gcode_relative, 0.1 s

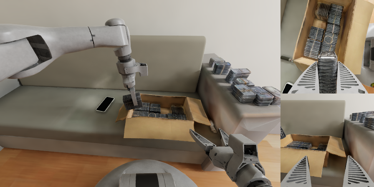R 337 -269 179, 92 -2 -38, -2 -100 2, 119. L 540 52 201, 0 -15 -99, -99 -10 1, 61. Base. Camera 43 24 629, 79 0 -61, -1 -100 -1

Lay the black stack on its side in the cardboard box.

T1 G91 G1 X0.0 Y0.0 Z0.0 A0.0 B0.0 C0.0 S118.5
T2 G91 G1 X-0.5 Y-11.4 Z0.7 A1.5 B0.1 C-2.0 S21.4
